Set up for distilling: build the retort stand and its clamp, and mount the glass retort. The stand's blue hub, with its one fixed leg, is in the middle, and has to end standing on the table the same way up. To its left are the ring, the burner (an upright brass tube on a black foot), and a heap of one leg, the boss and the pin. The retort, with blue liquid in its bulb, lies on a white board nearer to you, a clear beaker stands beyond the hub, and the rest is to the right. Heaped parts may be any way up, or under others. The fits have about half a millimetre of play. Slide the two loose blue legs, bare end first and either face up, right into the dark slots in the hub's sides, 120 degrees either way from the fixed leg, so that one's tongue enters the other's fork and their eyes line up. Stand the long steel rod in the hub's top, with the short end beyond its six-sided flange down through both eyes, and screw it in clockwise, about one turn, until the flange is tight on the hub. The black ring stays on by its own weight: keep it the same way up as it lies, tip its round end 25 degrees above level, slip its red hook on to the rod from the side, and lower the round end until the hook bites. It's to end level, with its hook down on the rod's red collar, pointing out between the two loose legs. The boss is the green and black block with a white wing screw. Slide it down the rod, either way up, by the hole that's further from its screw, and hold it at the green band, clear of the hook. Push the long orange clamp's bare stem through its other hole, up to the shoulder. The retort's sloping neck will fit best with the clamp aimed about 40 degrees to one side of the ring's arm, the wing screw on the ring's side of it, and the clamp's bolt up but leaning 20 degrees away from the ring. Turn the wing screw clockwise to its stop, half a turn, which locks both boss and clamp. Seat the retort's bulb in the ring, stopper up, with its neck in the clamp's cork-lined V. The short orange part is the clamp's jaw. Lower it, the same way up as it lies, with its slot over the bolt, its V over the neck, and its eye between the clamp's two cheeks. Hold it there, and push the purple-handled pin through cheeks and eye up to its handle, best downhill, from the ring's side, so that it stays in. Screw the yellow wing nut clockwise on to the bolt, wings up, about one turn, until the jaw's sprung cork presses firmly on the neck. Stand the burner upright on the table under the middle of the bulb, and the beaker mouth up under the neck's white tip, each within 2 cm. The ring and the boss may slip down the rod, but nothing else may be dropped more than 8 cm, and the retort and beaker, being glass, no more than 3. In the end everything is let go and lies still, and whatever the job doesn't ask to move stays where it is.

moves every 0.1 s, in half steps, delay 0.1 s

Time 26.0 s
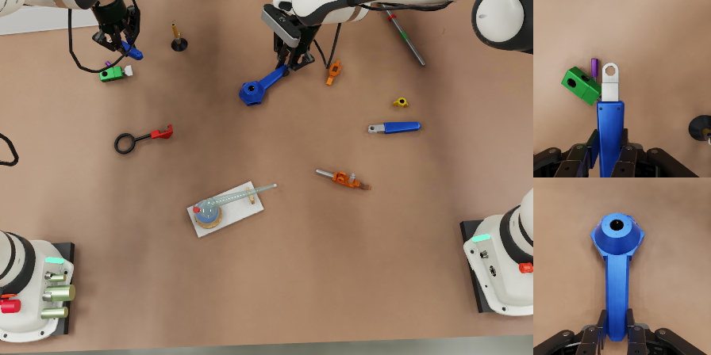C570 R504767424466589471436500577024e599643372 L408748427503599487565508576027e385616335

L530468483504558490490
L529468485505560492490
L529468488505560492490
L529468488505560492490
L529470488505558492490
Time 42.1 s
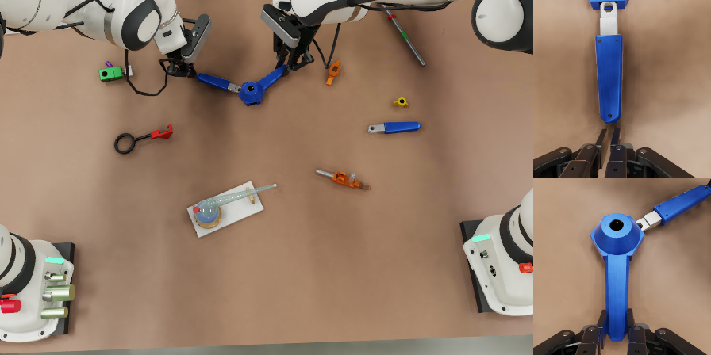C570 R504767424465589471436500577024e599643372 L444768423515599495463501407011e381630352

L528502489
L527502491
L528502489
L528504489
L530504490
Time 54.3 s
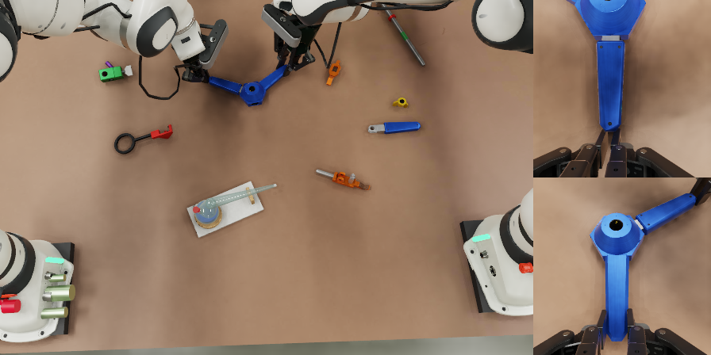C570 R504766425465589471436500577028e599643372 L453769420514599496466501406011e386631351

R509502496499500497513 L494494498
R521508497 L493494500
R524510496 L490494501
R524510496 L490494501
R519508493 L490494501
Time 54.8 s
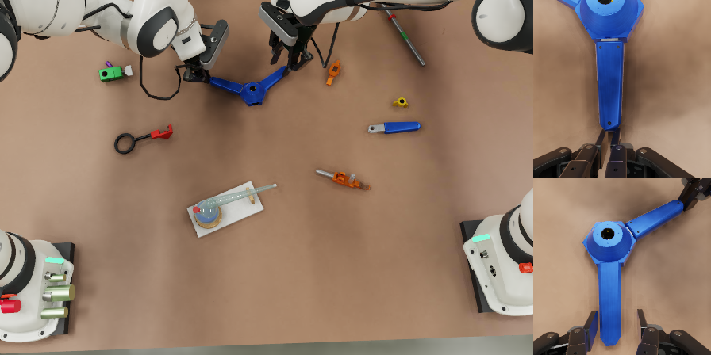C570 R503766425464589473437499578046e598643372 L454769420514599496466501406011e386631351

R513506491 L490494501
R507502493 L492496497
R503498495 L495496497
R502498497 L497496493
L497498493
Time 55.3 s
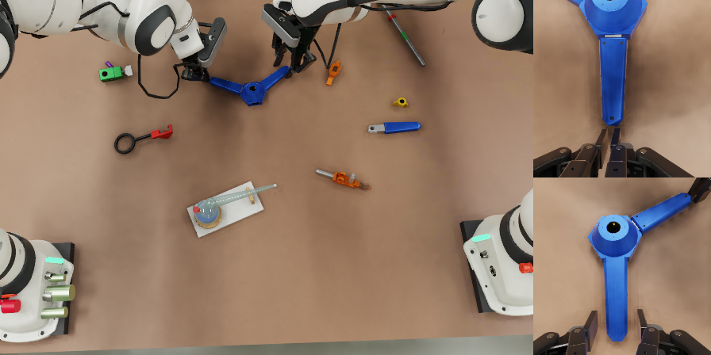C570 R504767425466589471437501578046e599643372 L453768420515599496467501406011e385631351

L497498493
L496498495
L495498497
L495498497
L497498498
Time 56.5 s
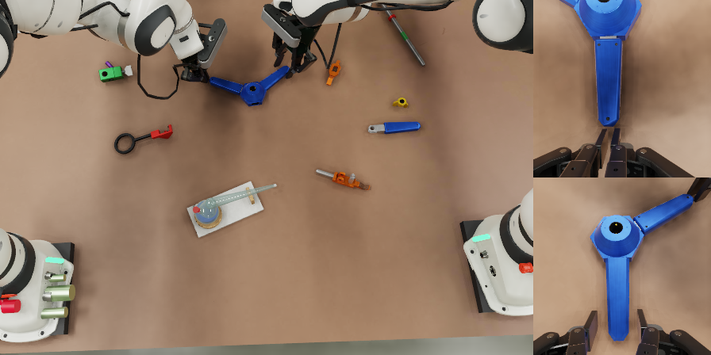C570 R505766424466590471436500577046e599642371 L452768419514599495466500406011e385631351

hold
L502500501
L504502500
L507502500
L508502498
L511504498502498501500
L515504495
L518504495
L518506495
L515506498
L512506500
L512504500
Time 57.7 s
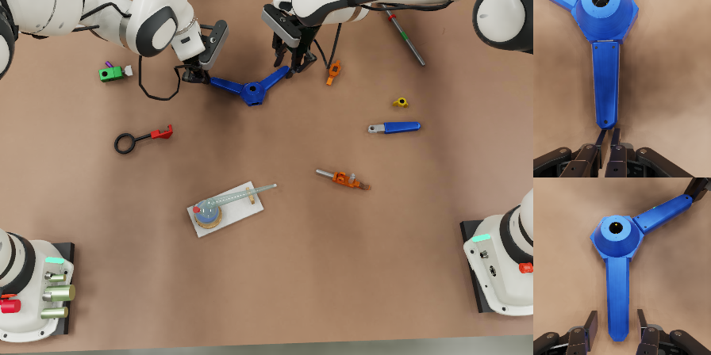C570 R505766424466590471436500577046e599642371 L453768418514599495465500406011e385631351

L512506500
L512504500
L512504500
L511504502
L511502502
L510502504
L507502504
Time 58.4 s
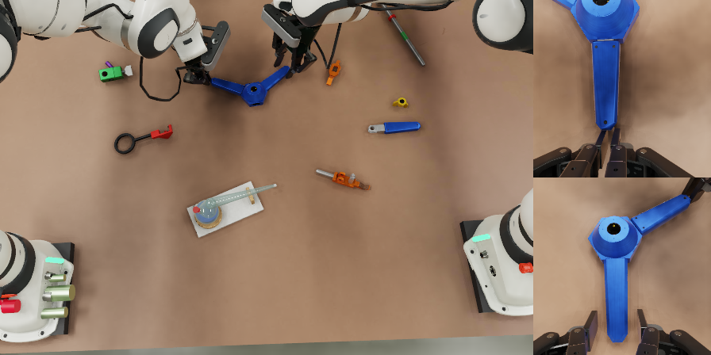C570 R505766424466590471436500577046e599642371 L454769418513599495467500406011e386631350

L503502507
L501502506
L501502506
L500502504
L501504503
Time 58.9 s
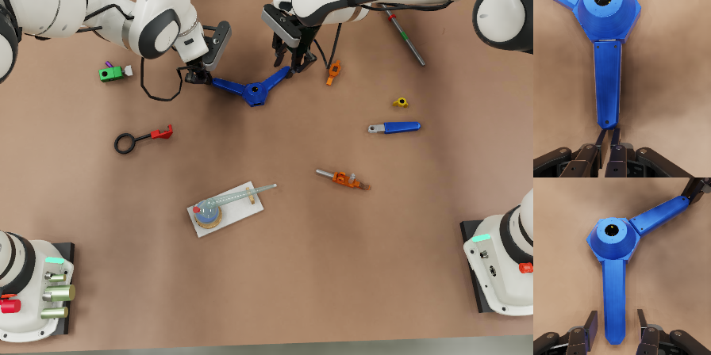C570 R505766424466590471436500577046e599642371 L455768418513599496467500406011e386631350

L501504503
L501504503
hold
hold
hold
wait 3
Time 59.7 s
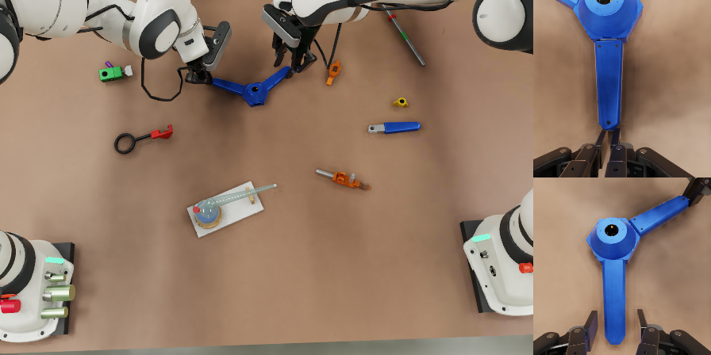C570 R505766424466590471436500577046e599642371 L455769418514599496467501406011e386631351

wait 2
L497498498
L490490501
L481484504
L481484504497500501537
L482484503497500501537
L485486498497500501534
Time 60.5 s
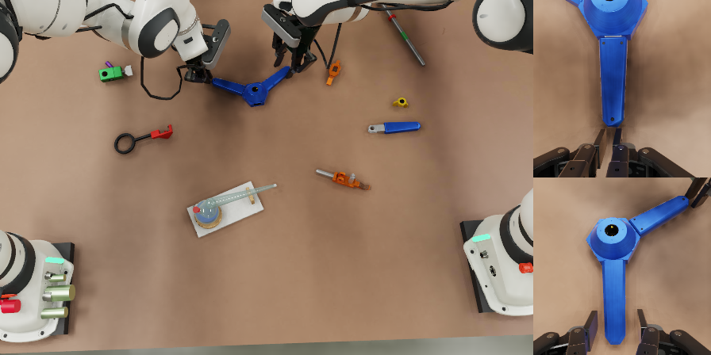C570 R505766424466590471436500577046e599642371 L454769420514599496468501405019e386631351

L488488492497502501525
L490488489497502501515
L490488489497502501506
L489490491
L491492492
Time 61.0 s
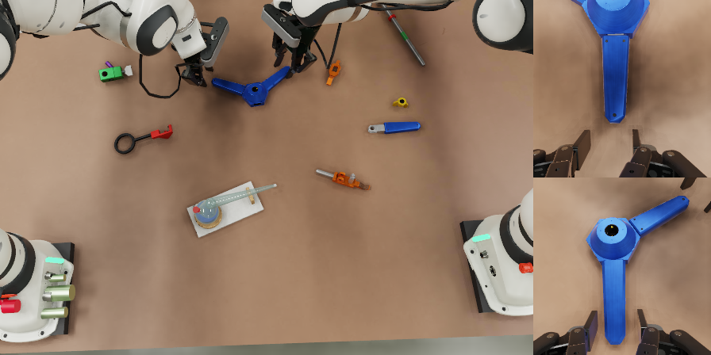C570 R505766424466590471436500577046e599642371 L454768420514599496468501405048e385631351

L494496491
L495500492
L499502494
hold
hold
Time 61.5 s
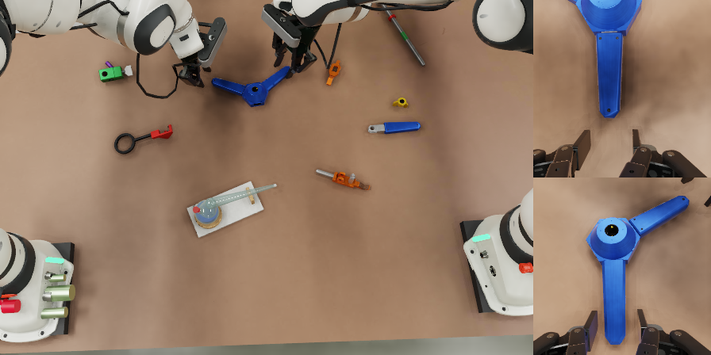C570 R505766424466590471436500577046e599642371 L452767419513599495467500406048e384630350

L510496499500500493500
L518492497497500486500
L533492493493498474500
L544496490489498465500
L551502490489498458500
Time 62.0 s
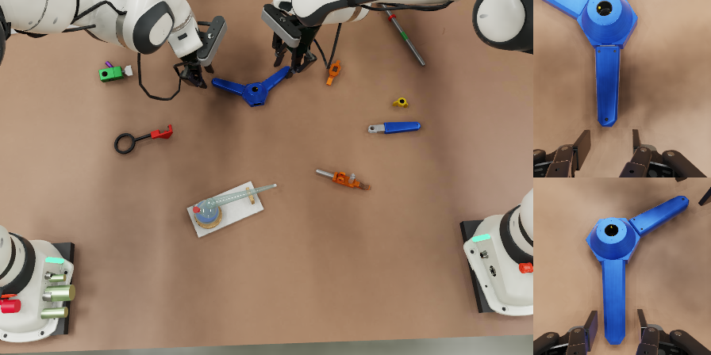C570 R505766424466590471436500577046e599642371 L455765417521597491467499406048e382630351

L554512494490496456500
L547520501492496464500
L544522505493496467500
L543520506494494472500
L542518508496494473500
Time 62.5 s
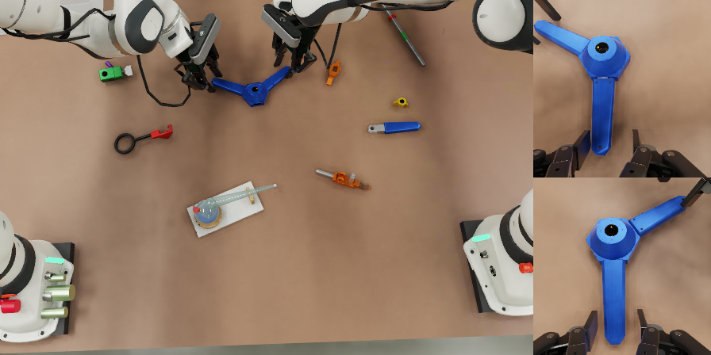C570 R505766424466590471436500577046e599642371 L462764413541590483466498406048e372633356

L539516513496494476500
L533516516498494480500
L529518518499494483500
L529522518498494485500
L529524518498494485500
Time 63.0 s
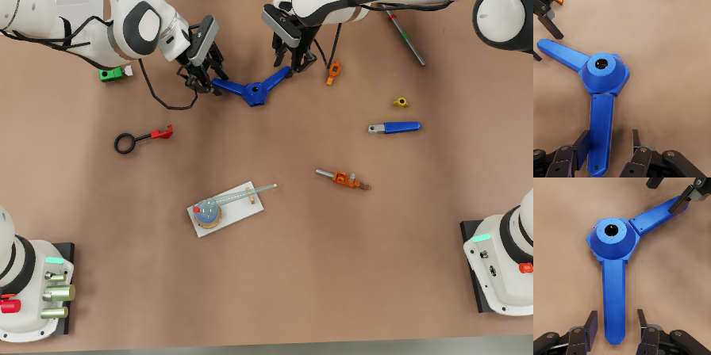C570 R505766424466590471436500577046e599642371 L465765411551584480466499406048e367638360

L526524519500494488500
L521522518501494491500
L519520519500494496500
L516518520500494496500
L515514521500494496500
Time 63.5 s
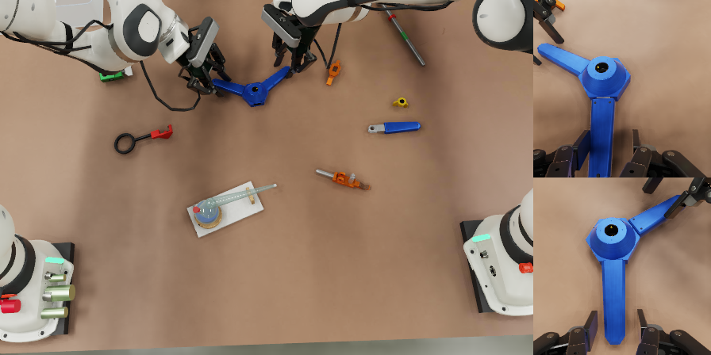C570 R505766424466590471436500577046e599642371 L467766411554581480466499406048e365641361

L515514521500494496500
L513514520502494497500
L510510514
L506506509
L503502502
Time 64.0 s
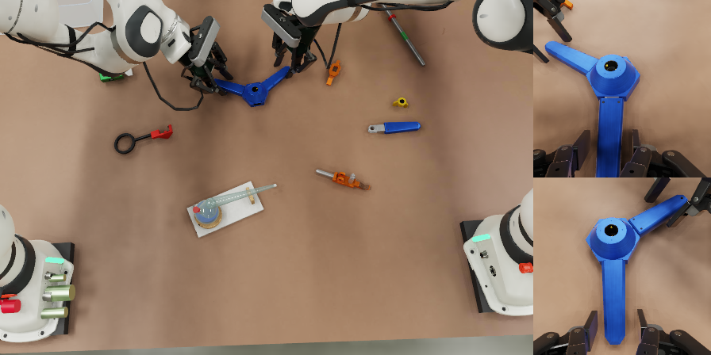C570 R505766424466590471436500577046e599642371 L469768413557580481469500405048e365643363

hold
hold
L498498499501502503460
L497498498501502503460
L497500498499502502460
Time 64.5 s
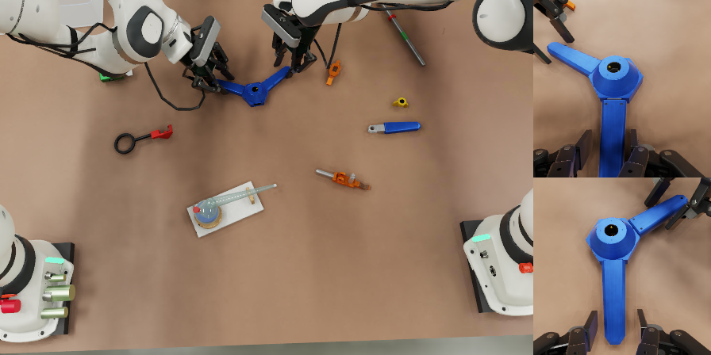C570 R505766424466590471436500577046e599642371 L469768414557580482469500405039e365644363

L494500498499502502466
L494500498499502502474
L494500498499502502474
L494500498499502502474
L494500498
L494500498
L494500498
L494500498
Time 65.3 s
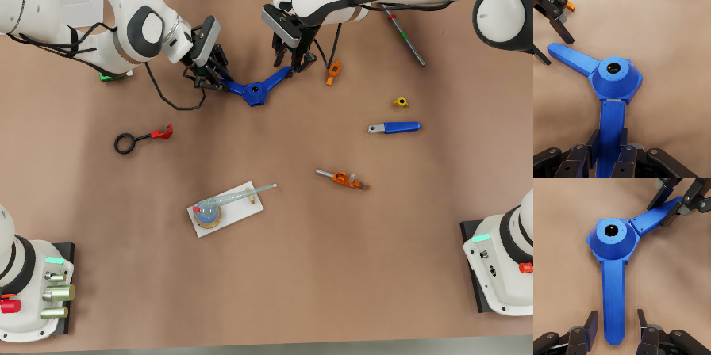C570 R505766424466590471436500577046e599642371 L469768414557580482469500405026e365644363

L497500498
L499502497
L500502496
L500502496
L500502496
L500502496
L500502496
L500502496
L500502496
L500502496
L500502496
L500502496
L500502496
L500502496
L500502496
R502480504 L500502496
R507458507 L500502496
R532448494500504496511 L500502496
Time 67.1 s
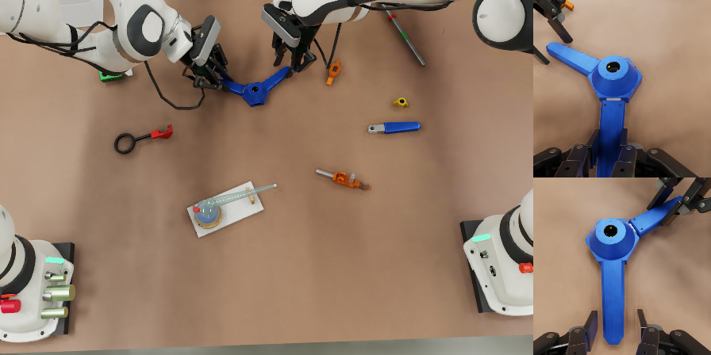C570 R504766425466590472436500577046e599642371 L469768414556580481468500405026e365644363

R562440478501506491511 L500502496
R576442466501506487508 L500502496
R597454448501508484500 L500502496
R608466438501510484500
R615476431502510485500
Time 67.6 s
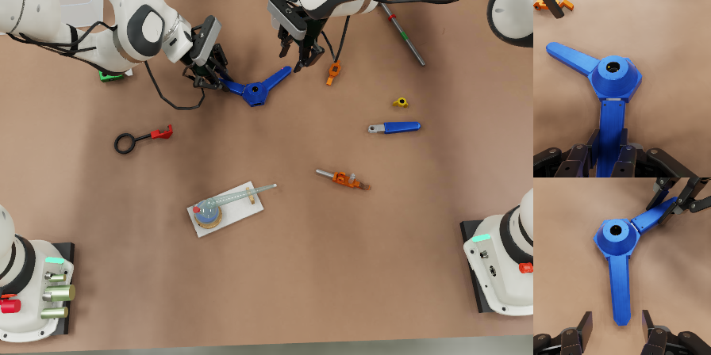C570 R510759425467591474439501580057e602635368 L469768414556580481468500405026e365644363

R597482441503508488500
R600484440504510486500
R602484437504514486500
R609486432507516485500
R592484440506512487500
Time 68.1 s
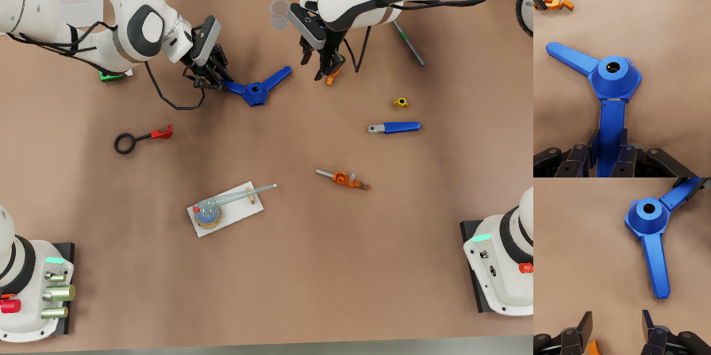C570 R524758418472593477445504583057e606624362 L469768414556580481468500405026e365644363

R595484440506512487500
R599482437506516487500
R606484434507518485500
R591484442505514489500
R592484440506514490500
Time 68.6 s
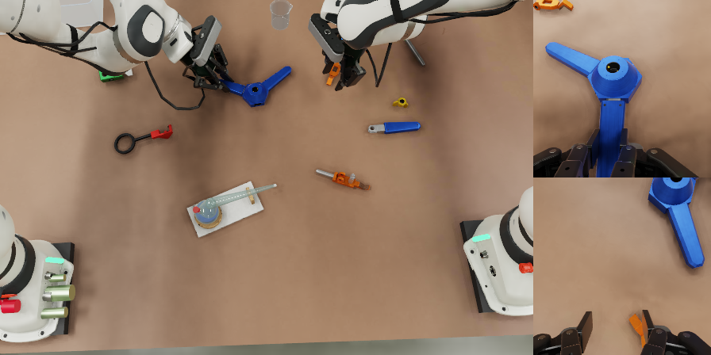C570 R538758410476595482453505588057e609616354 L469768413556580481468500405026e365644363

R595484440506516490500
R606486434508520488500
R590486444506516490500
R592484440506516490500
R595484440506518490500
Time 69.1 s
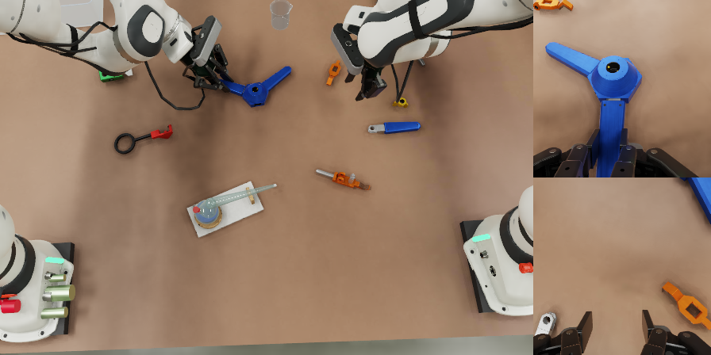C570 R551758404479597487463504593057e612609346 L469768413556580481468500405026e365644363

R605484436508520488500
R588486444506516490500
R589486443506516490500
R592486440505518492500
R601486438505520492500
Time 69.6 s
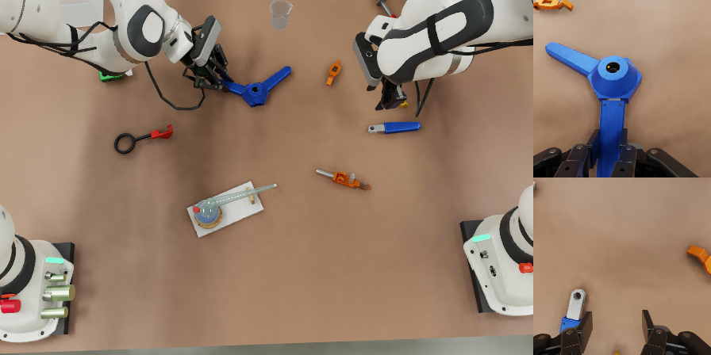C570 R564758397482598491473504596057e615604338 L469768413556580481468500405026e365644363

R588486447505516492500
R582486450507514493500
R572486453506514494500
R569488454506512494500
R565490458504510493500
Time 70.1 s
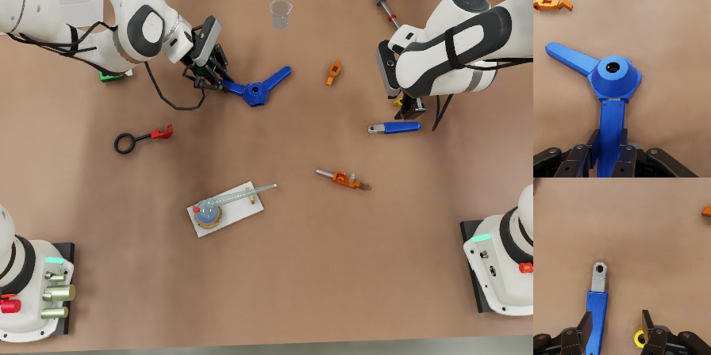C570 R576757390484599495484502599057e617601330 L469768413556580481468500405026e365644363

R556490464503506495500
R548490469503506495500
R543492473505506496500
R540492474505504496500
R540494474502504497500
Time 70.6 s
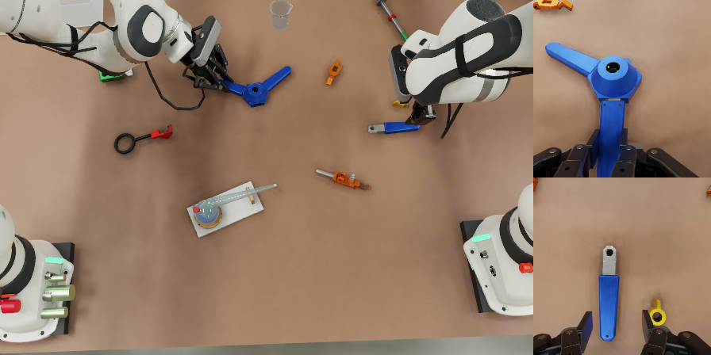C570 R582757387485599497490501599057e618599325 L469768413556580481468500405026e365644363

R539494475
R538494477502502497500
R534494479
R529494481
R525494483
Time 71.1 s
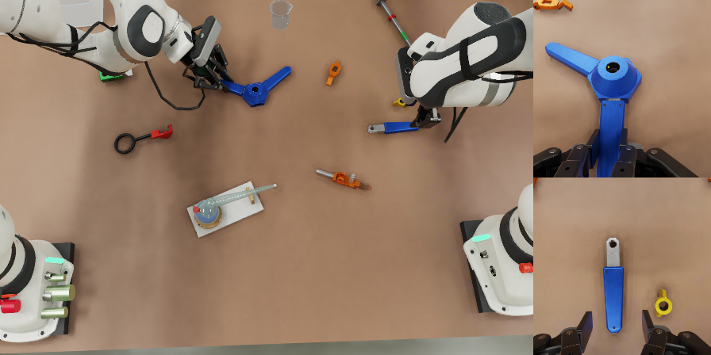C570 R584757385485599498494501600057e619599323 L469768413556580481468500405026e365644363

R523494486
R523494486
R519494488
R513496491
R506496494
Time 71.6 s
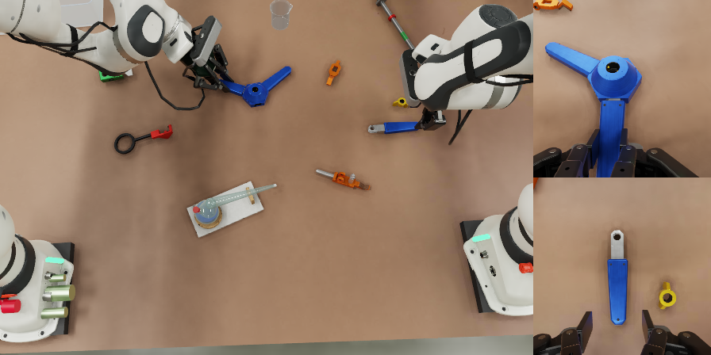C570 R587756384486599498493501600057e619598321 L469768413556580481468500405026e365644363

hold
hold
R496502502
R496502502
R496502502
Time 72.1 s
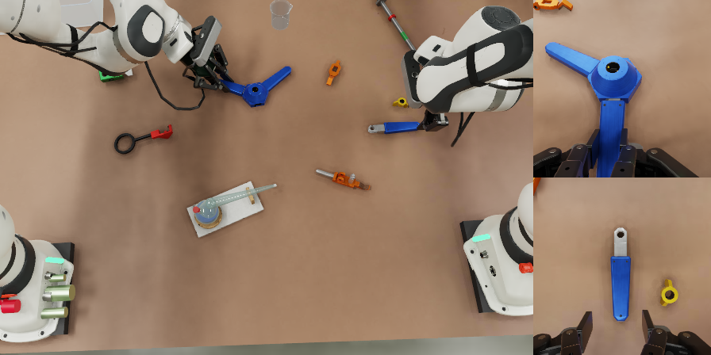C570 R588755383487599499492500600057e619598320 L469768413556580481468500405026e365644363

R496502502
R496502502
R496502502
R496502502
R496502502
R487510501500500500494
R479518503500502500494
R470526502
R466532502
R463536502
R463536502
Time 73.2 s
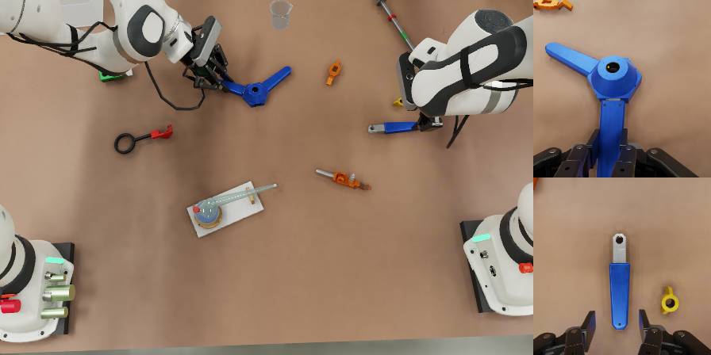C570 R585758383487599500492499600050e618599323 L469768413556580481468500405026e365644363

R470538502
R478538500
R486536500
R490534501
R490530501
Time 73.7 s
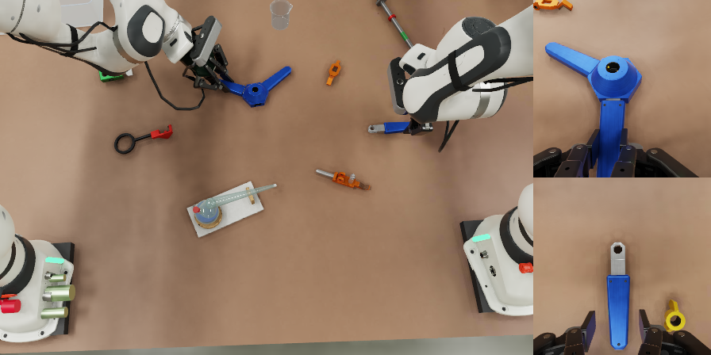C570 R582762383486599499493500600050e617601330 L469768413556580481468500405026e365644363

R492528502
R492528502
R492526502
R492522502
R493516503
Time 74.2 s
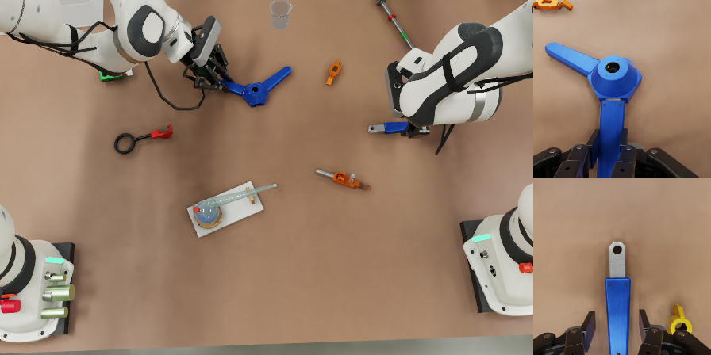C570 R581766383486599499493500600050e616603335 L469768413556580481468500405026e365644363

R493510503
R496508502
R496506502
R497506501
R497506501501500498460
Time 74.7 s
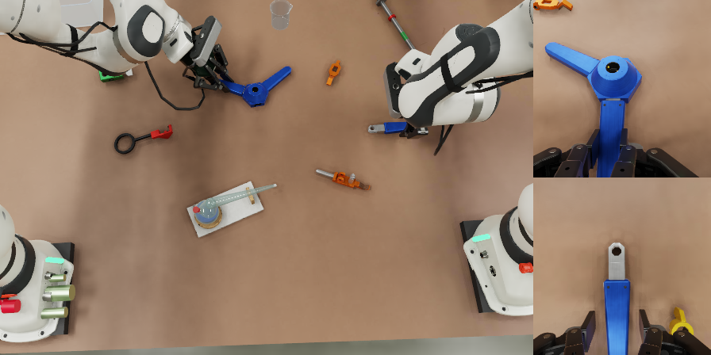C570 R581767383486599499493500600050e615604337 L469768413556580481468500405026e365644363

R497504501500500500460
R500504500500500500460
R500502500500500500464
R502500501500500500474
R502498501500500500474
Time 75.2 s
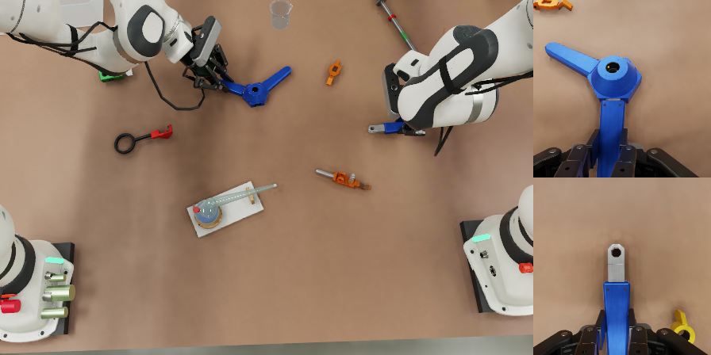C570 R580768383487599499493500600027e615604338 L469768413556580481468500405026e365644363

R502498501500500500474
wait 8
R502478501
R502458501
R485446498497512501490
R469438492494524501490
R442444487493532500490
R420456480492538502490
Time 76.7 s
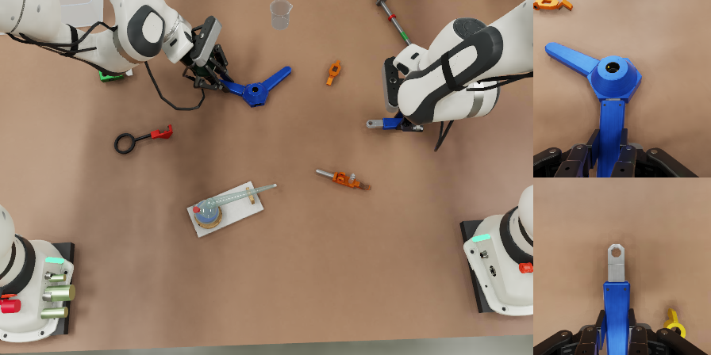C570 R578764384486599499500501600027e615602334 L469768413556580481468500405026e365644363

R426470479493532500490
R423482479493532500490
R419488482491534499490
R425494483491532499490
R417500485489536498490
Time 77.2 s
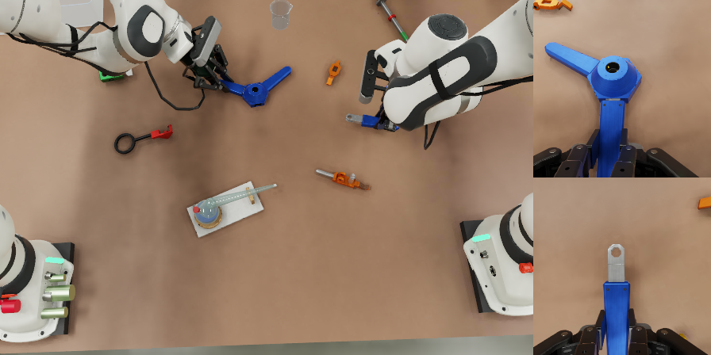C570 R563759382485599499522504597027e613602330 L469768413556580481468500405026e365644363

R413504485490540496490
R429506488490532496490
R423508487490534496490
R419508486490538496490
R434506489493532496490
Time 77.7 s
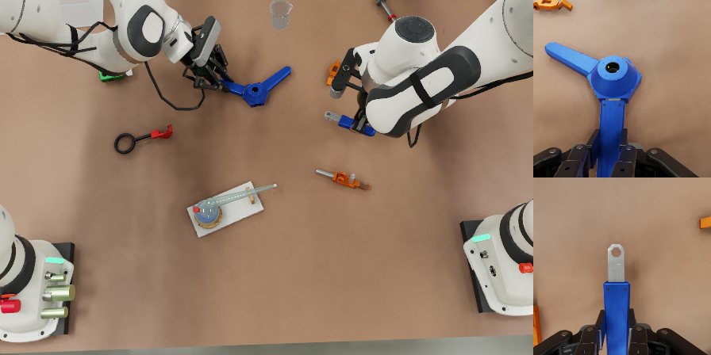C570 R551759380485599499541507591027e608603332 L469768413556580481468500405026e365644363

R426506486493534496490
R420506485494538494490
R432504488494532494490
R425506488494534494490
R419506486495538492490
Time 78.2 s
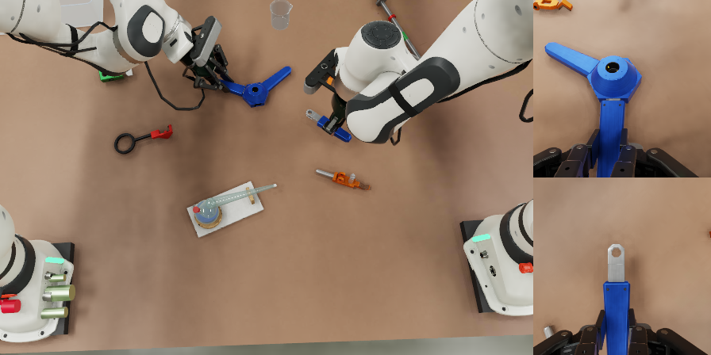C570 R537760379487599500561508579027e602606333 L469768413556580481468500405026e365644363

R434506489497532493490
R425506488497534493490
R419506486500538493490
R434506489500532493490
R425506488502532494490
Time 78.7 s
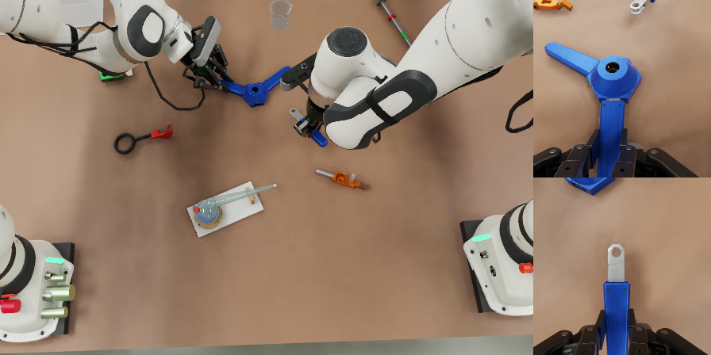C570 R523761377490599503579506561027e594610332 L469768413556580481468500405026e365644363

R419508486502536494490
R427506489502532494490
R419508489502532494490
R418510491503532495490
R422510493503532495490
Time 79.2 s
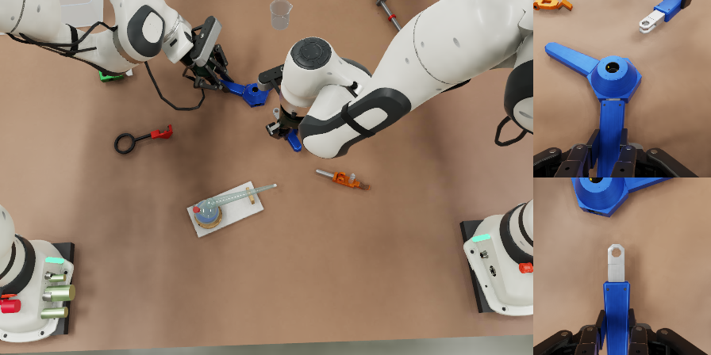C570 R509761375492599508590504543027e585614330 L469768413556580481468500405026e365644363

R440510493503522495490
R451514495503522495490
R460514500505524496490
R464514501505526496490
R469512500504522498490
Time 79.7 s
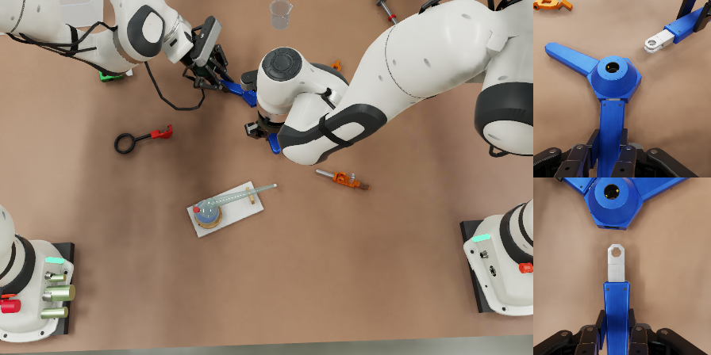C570 R499763376494599512596502528027e578618327 L469768413556580481468500405026e365644363

R478512500502514497490
R487512501499506497490
R492514505
R494514506
R492514505
